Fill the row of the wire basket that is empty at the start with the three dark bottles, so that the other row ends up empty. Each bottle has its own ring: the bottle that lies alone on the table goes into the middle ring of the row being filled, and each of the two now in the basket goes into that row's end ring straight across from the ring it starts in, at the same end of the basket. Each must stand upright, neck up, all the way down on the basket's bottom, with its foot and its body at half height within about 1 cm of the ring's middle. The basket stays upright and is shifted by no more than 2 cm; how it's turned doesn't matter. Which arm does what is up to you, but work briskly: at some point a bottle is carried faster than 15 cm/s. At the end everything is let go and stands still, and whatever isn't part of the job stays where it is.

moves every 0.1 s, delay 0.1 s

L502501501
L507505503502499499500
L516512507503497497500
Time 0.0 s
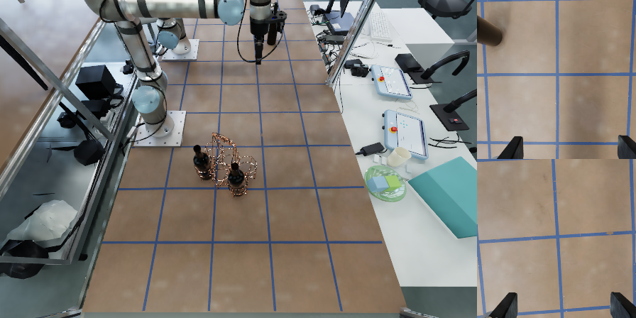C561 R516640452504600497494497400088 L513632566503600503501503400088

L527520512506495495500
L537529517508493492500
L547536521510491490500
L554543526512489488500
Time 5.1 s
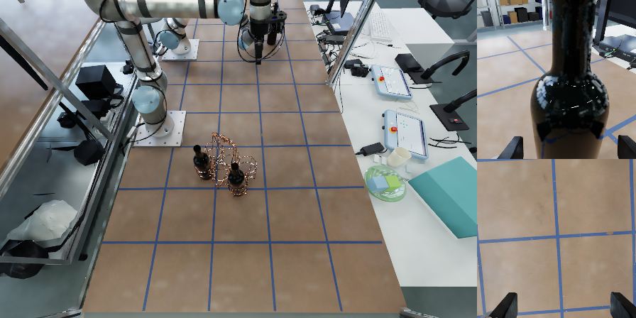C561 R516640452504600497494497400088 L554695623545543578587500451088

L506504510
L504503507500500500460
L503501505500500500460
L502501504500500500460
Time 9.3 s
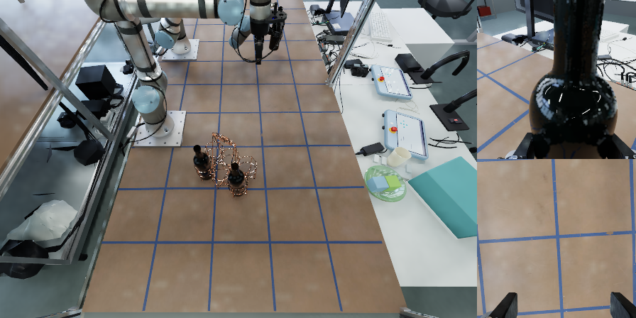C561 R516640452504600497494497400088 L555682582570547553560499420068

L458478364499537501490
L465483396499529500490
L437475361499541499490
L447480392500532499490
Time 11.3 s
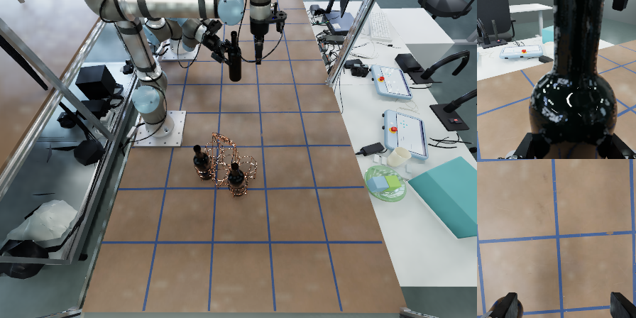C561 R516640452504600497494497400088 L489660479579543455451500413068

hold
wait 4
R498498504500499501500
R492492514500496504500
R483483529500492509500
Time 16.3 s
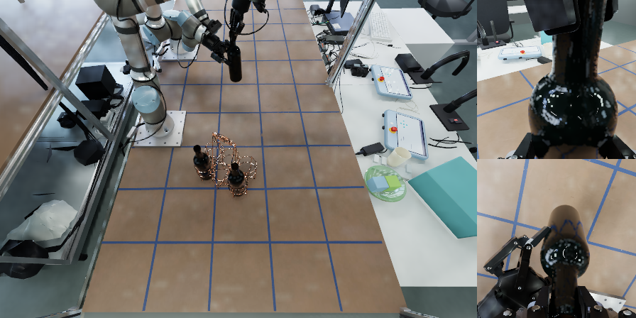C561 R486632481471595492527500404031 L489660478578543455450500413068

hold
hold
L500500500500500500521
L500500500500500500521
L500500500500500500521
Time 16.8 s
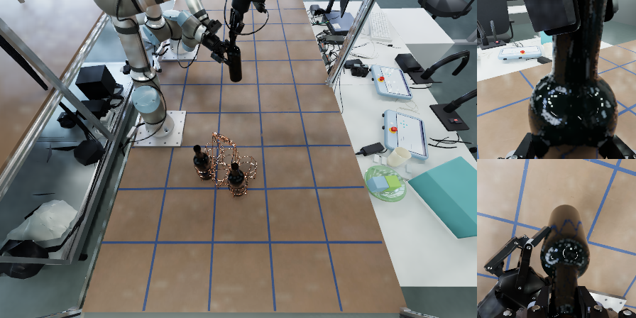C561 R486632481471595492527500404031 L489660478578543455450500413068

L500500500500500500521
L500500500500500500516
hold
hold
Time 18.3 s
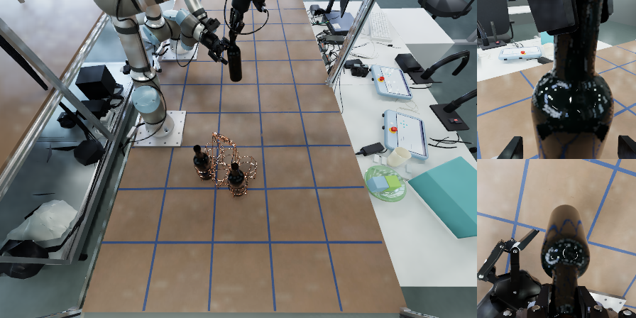C561 R486632481471595492527500404031 L486658480579542455450500413089

R500499500 L489494506
L490494506
R500498500 L490494505
R500498500 L491494505
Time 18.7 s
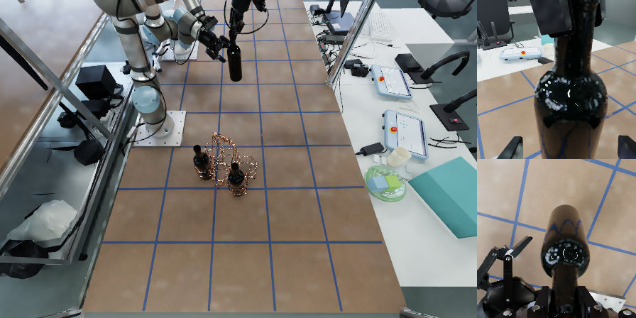C561 R486631480471595492527500404031 L484657481579542455450500413089

R500498500 L491494505
R500498500 L492495505
R500498500 L492495505
R500498500 L493496504
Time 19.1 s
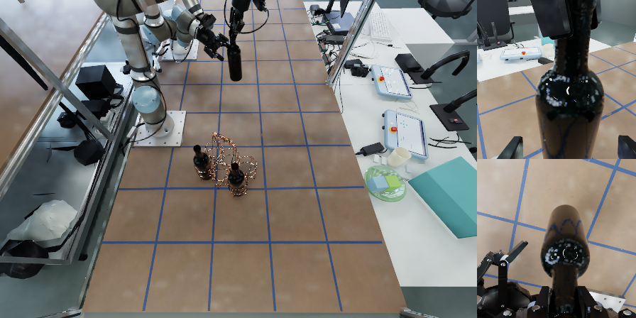C561 R486631480471595492527500404031 L482655483579542455450500413089

L493496504
R500498500 L494497503
L495498502
R500494500 L495493503
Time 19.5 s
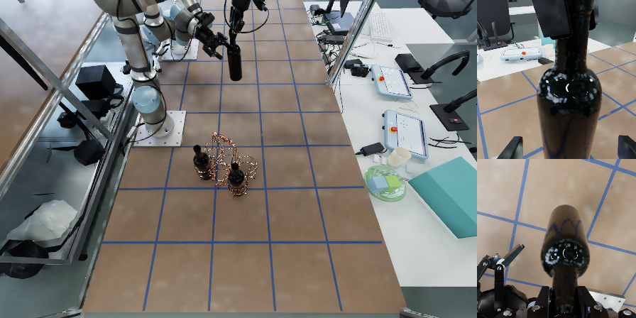C561 R486630480471595492527500404031 L480654483579542455450500413089

R500490500 L495488503
R500491500 L496488503
R500493501 L497491502
R500496501 L498494501
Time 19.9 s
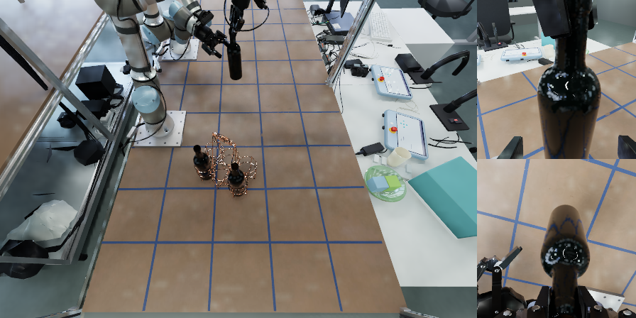C561 R486628480471595492527500404031 L480652484578543455450500413089

R500498501 L499497501
L499498500
hold
hold
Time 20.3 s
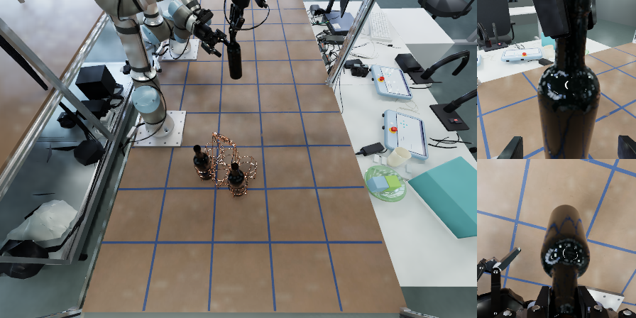C561 R486628481471595492527500404031 L479651484578543455450500413089

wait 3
R501500498500499499490
R504500492500498499490
R509501484501496498490
R514501472501493498490
R520501460502491497490
R524502449503488497490
R527502437503486496490
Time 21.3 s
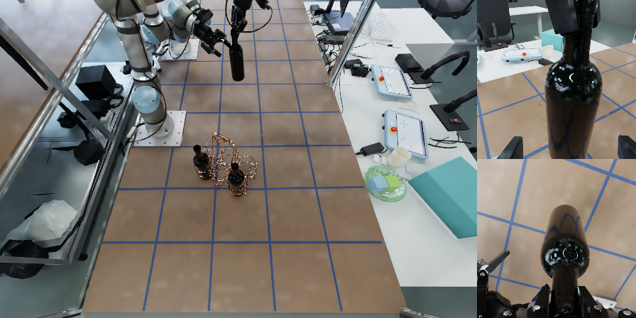C561 R489628475473596492532501405031 L479651484578543455450500413089

R529503427503484496490
R529503417502482495490
R527502409502480495490
R524502402501479495490
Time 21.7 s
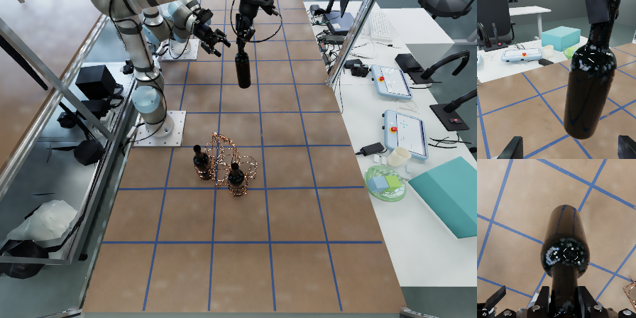C561 R497629456478597491546502411031 L479651484579543455450500413089

R520501396500478496490
R515501392499478497490
R509500389498477498490
R503500389497477499490
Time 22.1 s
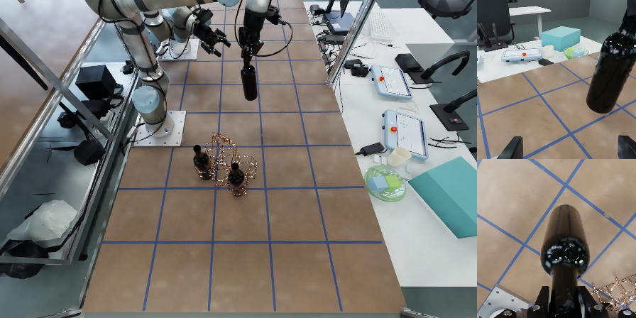C561 R502629432483598488561501421031 L479651484579543455450500413089

R497499390497478500490
R491499393496478501490
R486498397496479502490
R481498403496481502490
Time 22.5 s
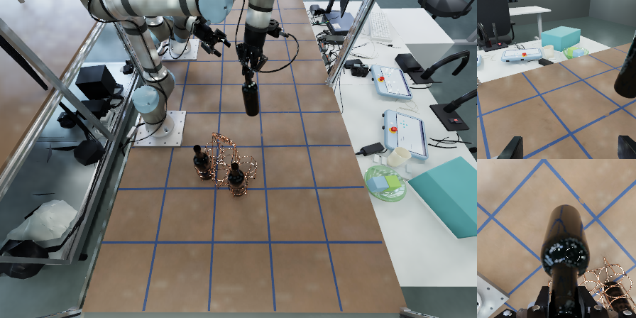C561 R502630406486597482575499434031 L479651484578543455450500413089

R478497411496482503490
R476497420496484503490
R476497430496486504490
R478497441497488504490
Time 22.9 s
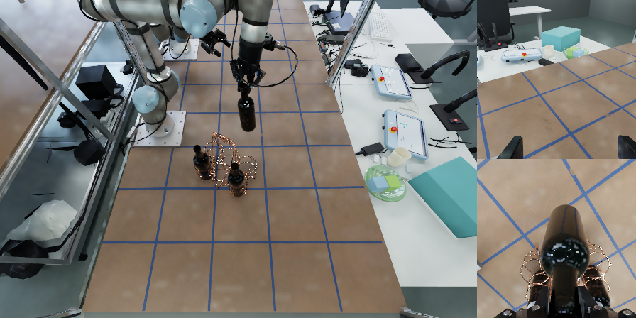C561 R498629387486597478583499444031 L479651484578543455450500413089

R481498453497491503490
R485498466498493502490
R490499478499496501490
R494499487
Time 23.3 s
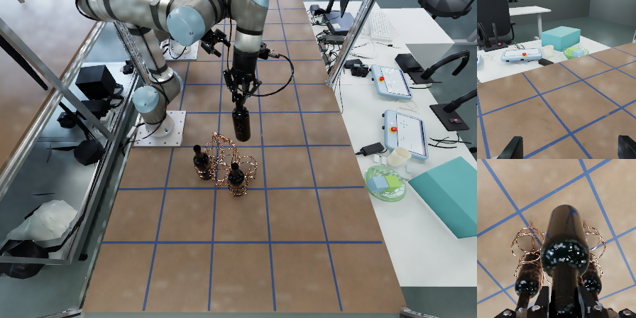C561 R493629375486596474588500452031 L479651484578543455450500413089

R496499493
R498499496
R498499498
R499499498
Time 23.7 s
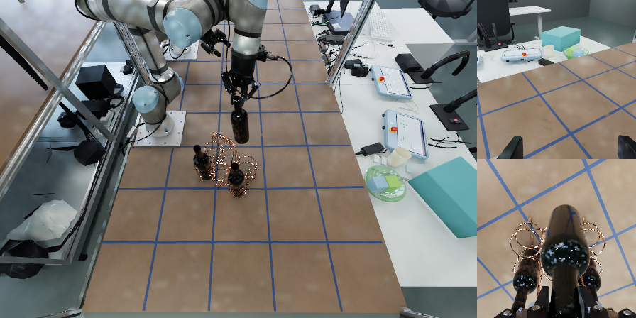C561 R492629373486596474588500452031 L479651484578543455450500413089

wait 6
R497502496
R493504492500500501490
R490505487
R487506484
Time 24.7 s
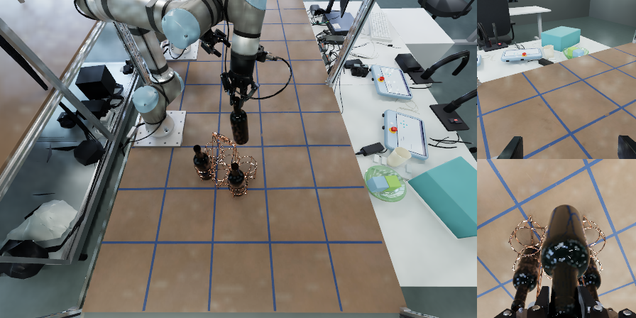C561 R491629371485595474588500452031 L479651484578543455450500413089

R489506485
R488506485
R488506484500499501490
R487507483
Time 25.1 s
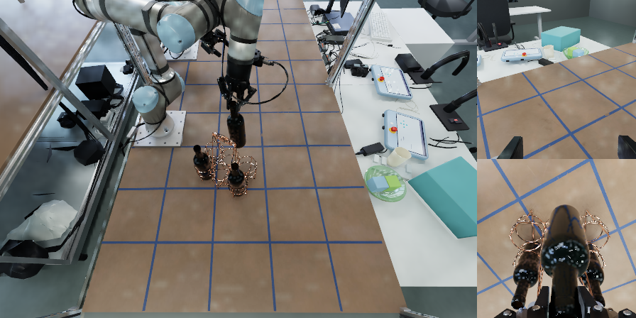C561 R488630368485595474588501452031 L479651484578543455450500413089

R486507482
R488506485
R488506484
R488506484500500501490
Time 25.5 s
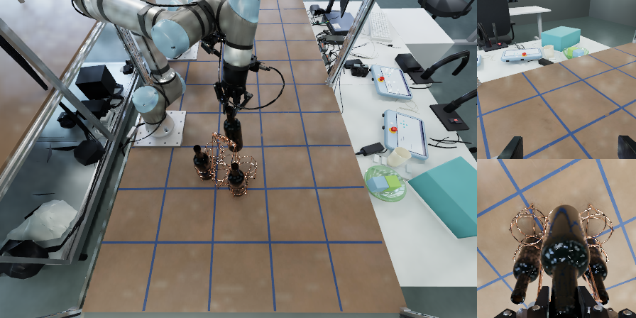C561 R485632364485595474588501453031 L479651484578543455450500413089

R487507483
R487507482
R488506485
R490505487
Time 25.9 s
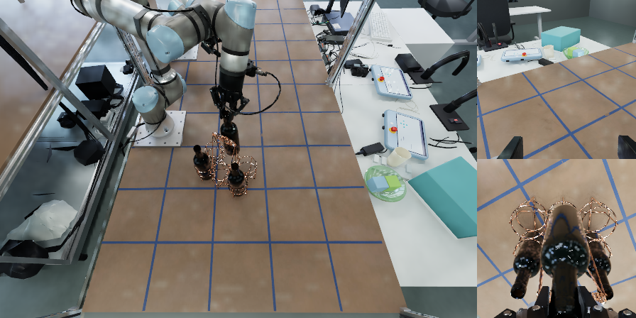C561 R482634360484595474588502453031 L479651484578543455450500413089

R492504489
R493504491
R495504493
R497506495
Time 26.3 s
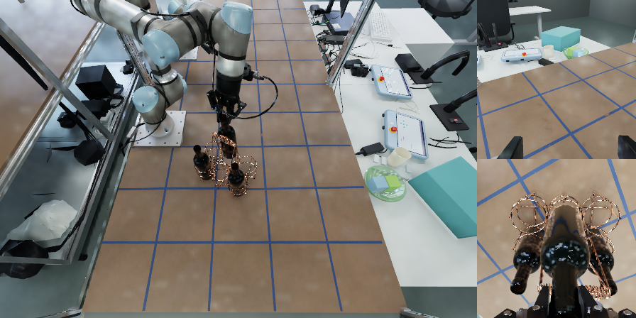C561 R480634357484595474588502453031 L479651484578543455450500413089

R498508497
R499512499
R500516500
R500520500
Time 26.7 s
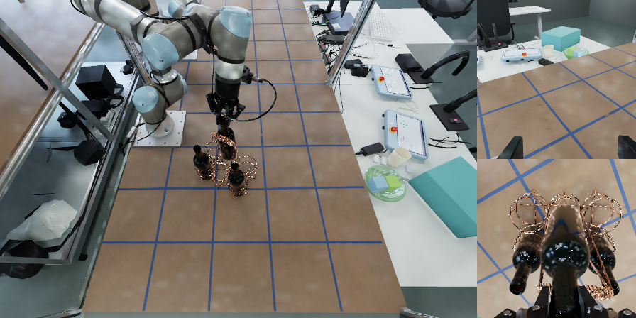C561 R480636356484595474588502453031 L479651484578543455450500413089

R500522500
R500524500
R500525500
R500525500
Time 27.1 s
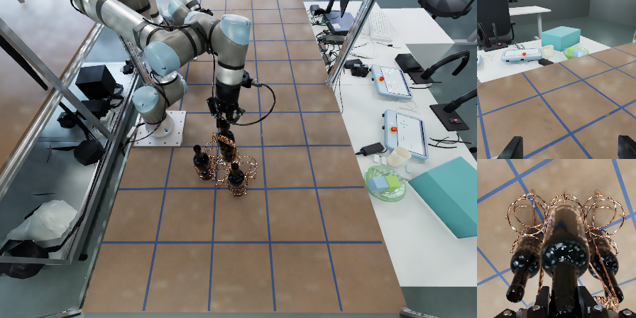C561 R479642356484595474588502453031 L479651484578543455450500413089

R500526500
R500526500
R501526500
R501526500
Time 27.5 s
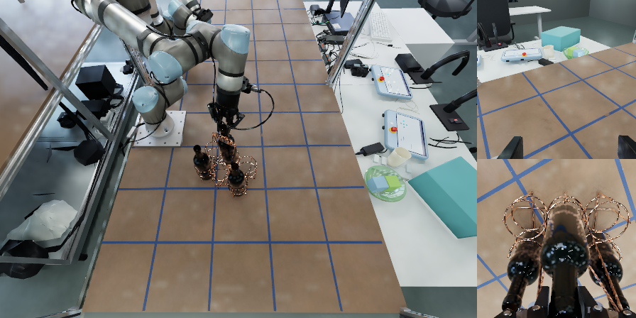C561 R479648356484595474588502453031 L479651484578543455450500413089

R501526500
R501526501
R500526501
R500526501
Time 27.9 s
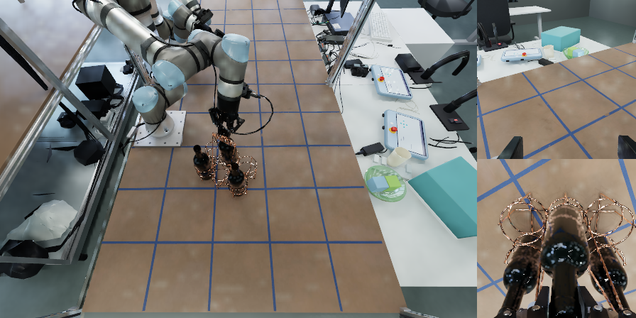C561 R479653356484595474588502453031 L479651484578543455450500413089

R500526501
R500526501
R501524501
R501522501
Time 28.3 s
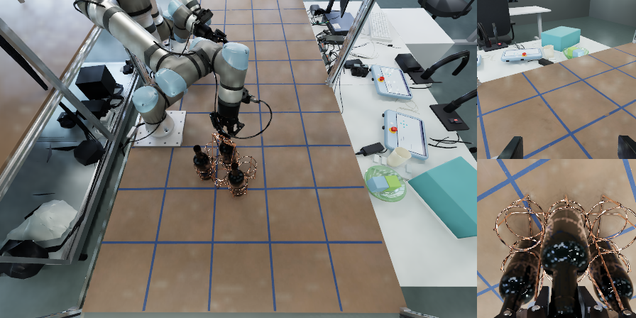C561 R479659356484595474588502453031 L479651484578543455450500413089

R501518500
R501515500
R500512500
R500509501
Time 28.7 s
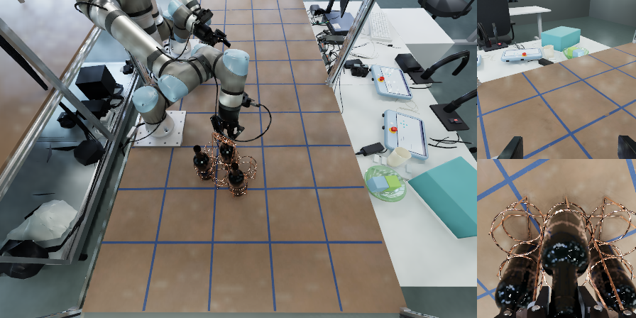C561 R479663356484595474588502453031 L479651484578543455450500413089

R500507501
R500505501
R500504501500500501514
R500503500500500501512
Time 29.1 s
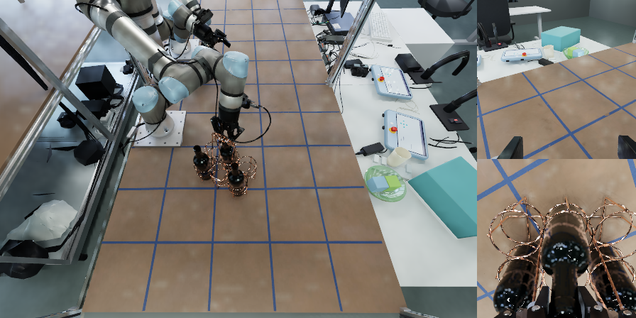C561 R479665356484595474588502453031 L479651484578543455450500413089

R500502500500500501512
R500502500500500501512
R500501500500500500510
R501500501
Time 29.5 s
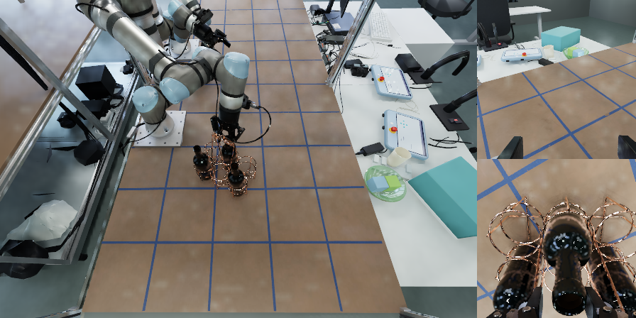C561 R479665356483595473588503453042 L479651484578543455450500413089

R501500500
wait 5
R502497505
R504493509
R506490514
R508487516
